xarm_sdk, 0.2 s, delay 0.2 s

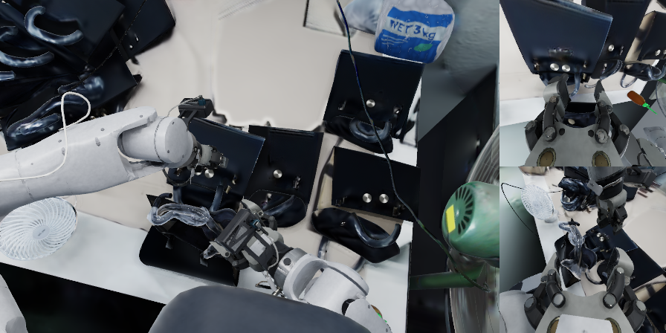R 306 88 286, 36 83 -42, 92 -40 -1, 91. L 448 169 199, 24 -28 -93, 7 -95 30, 46. Camera 189 14 1028, 31 8 -95, 26 -96 0
right.set_servo_cartesian([306.2, 87.8, 286.4, -179.2, -65.4, 65.7])
right.set_gripper_position(644)
left.set_servo_cartesian([447.7, 168.8, 199.1, 162.1, -12.3, 8.1])
left.set_gripper_position(322)

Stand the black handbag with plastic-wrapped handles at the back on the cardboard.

right.set_servo_cartesian([307.7, 114.3, 298.4, -180.6, -63.0, 72.3])
right.set_gripper_position(633)
left.set_servo_cartesian([447.7, 167.7, 199.0, 162.0, -12.3, 8.0])
left.set_gripper_position(327)
